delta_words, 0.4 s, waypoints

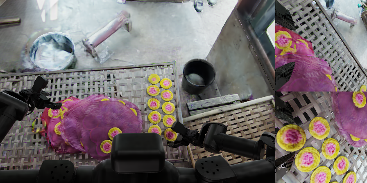R 170 1274 213, -45 86 24, 51 3 86, 82. L -474 1123 385, 25 91 34, 81 0 -58, 87. Camera 1283, -2 93 36, 100 2 0

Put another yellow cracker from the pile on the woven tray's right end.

R left 1 down 1 near 3 tipaway 0 open 1 L right 0 open 1
